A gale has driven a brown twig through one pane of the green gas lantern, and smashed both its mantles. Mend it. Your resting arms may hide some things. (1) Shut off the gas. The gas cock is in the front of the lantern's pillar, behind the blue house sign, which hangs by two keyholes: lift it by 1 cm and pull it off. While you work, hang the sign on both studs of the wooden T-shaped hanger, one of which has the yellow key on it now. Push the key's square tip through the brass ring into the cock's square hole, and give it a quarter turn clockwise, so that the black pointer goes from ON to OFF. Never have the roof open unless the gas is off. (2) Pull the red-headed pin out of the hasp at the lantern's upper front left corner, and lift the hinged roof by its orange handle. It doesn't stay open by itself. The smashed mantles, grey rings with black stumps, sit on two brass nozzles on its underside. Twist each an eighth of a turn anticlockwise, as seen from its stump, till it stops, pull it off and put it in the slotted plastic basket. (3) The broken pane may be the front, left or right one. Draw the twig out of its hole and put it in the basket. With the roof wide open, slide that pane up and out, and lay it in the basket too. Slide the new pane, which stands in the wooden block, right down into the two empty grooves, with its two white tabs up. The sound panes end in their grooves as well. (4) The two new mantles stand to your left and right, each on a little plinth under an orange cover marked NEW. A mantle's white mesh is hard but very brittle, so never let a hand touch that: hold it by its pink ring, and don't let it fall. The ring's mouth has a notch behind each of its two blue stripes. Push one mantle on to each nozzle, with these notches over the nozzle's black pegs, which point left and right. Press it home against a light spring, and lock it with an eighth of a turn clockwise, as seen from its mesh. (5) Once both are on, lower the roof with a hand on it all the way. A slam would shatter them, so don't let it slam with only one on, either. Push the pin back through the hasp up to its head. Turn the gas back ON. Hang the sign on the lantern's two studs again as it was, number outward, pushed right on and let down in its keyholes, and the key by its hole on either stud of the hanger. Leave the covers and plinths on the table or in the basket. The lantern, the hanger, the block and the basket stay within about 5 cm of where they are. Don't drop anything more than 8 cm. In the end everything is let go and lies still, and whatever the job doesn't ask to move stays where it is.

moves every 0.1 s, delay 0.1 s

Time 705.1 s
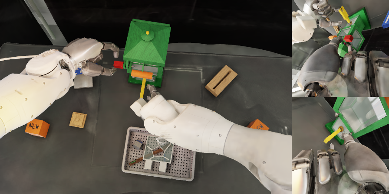C572 R504720322459542581500411546044e577642256 L478687337560580500508493599033e419610252

R504500498e497481504
R503498499
R503499498
R503500498
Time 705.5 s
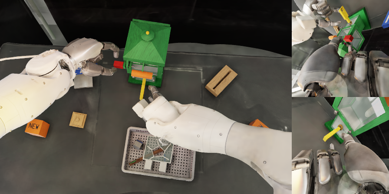C572 R505720321459542581500411546044e576638257 L478687337560580500508493599033e419610252

R504500498e495482504
R504500498e492478505
R502497500
R502499498
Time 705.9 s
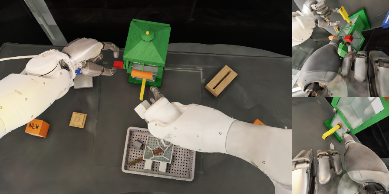C572 R507720320459542581500411546044e575633258 L478687337560580500508493599033e419610252

R503500498
R504500499e493485502
R504500499e491482503
R501498500
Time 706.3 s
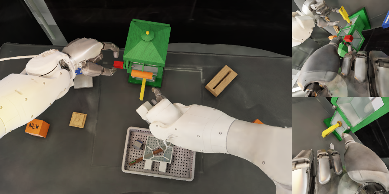C572 R508720319459542581501411546044e575630258 L478687337560580500508493599033e419610252

hold
hold
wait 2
L481502505500500502500e495503498
L437508513499499508500e485509493
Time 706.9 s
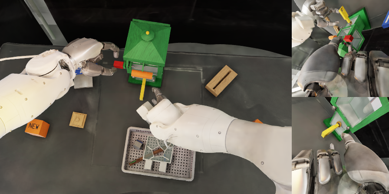C572 R508720319459542581500411546044e573628259 L477687338559581500508493599033e418610252

L402514513498497512500e477513489
L415513506497496510500e481511490
L462507500498498504500e491505495
L493501499
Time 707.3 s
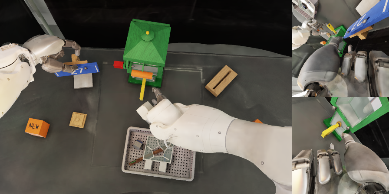C572 R508720319459542581500411546044e573628259 L446691341548588500506497600033e411614248

hold
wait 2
L475514500499495504500e495506497
L427538496497487511500e485517491
L416543491496485512500e483519489
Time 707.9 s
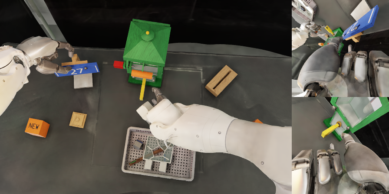C572 R508720319459542581500411546044e573628259 L436696341544590501500498600033e410616247

L456522493498492506500e491510494
L491505498
hold
hold
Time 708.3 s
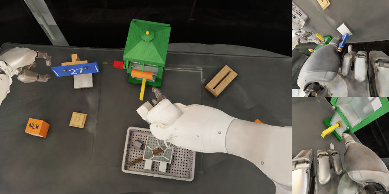C572 R508720319459542581500411546044e573628259 L420704338536593503490501600033e406620245

hold
L504502502
L507503503
L507502502
L506503501
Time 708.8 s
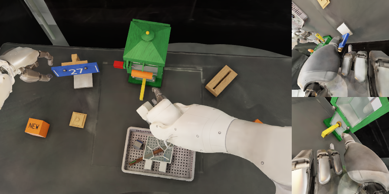C572 R508720319459542581500411546044e573628259 L422705339536593503490501600033e407620245

L507503501
L507503501
L507503501
L504502500
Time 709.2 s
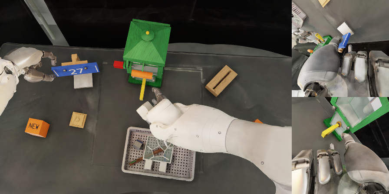C572 R508720319459542581500411546044e573628259 L424706339536593503490500600033e407621246

L504502500
L504502501
L505502501
L504502500
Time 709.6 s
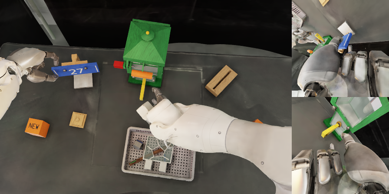C572 R508720319459542581500411546044e573628259 L426707340536593503490501600033e408621247

L504502500
L504502501
L504502501
L502501500
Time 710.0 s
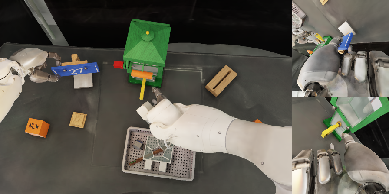C572 R508720319459542581500411546044e573628259 L427708340536593503490501600033e408621247

L501500500500500499466e497504498
L500500500500500499466e497504498
L499501499499499500491
L500501500499500500494
